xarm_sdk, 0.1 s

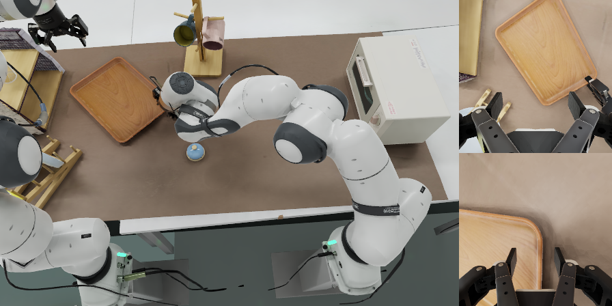R 543 211 26, 37 33 -86, -64 -58 -50, 54. L 583 442 325, 8 0 -100, 16 -99 1, 88. Camera -183 -15 1042, 45 -1 -89, -7 -100 -2
right.set_servo_cartesian([543.1, 211.0, 26.5, -149.8, -0.1, -48.0])
right.set_gripper_position(528)
left.set_servo_cartesian([582.7, 441.5, 324.6, 179.3, -4.8, 9.2])
left.set_gripper_position(850)

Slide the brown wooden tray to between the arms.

right.set_servo_cartesian([542.4, 210.4, 20.5, -149.9, -0.1, -48.1])
right.set_gripper_position(530)
